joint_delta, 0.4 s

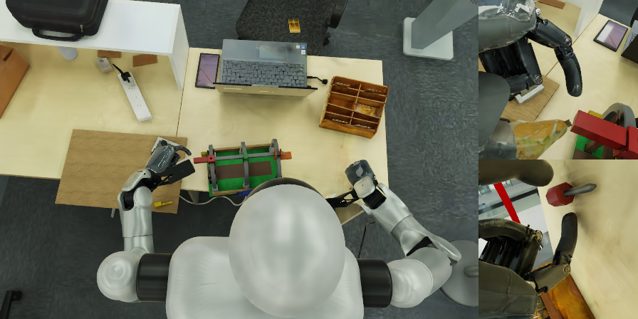R joints -27 -43 49 -85 70 27 15, 357 -377 14, 9 -51 -86, 87 45 -17, 29, tips 27 108 126, 18 144 135, 2 107 74, -19 110 78, -39 109 74. L joints -7 4 9 -107 -41 -41 -7, 368 219 186, 11 -69 -72, -99 -14 -1, 27, tips 55 -112 114, 58 -146 129, 28 -105 67, 7 -114 72, -12 -119 68. Camera -21 46 1323, 33 1 -94, 3 -100 0

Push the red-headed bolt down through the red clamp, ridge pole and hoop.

R500504501510501493500498i500499500 L500500500500500500500505t500500500
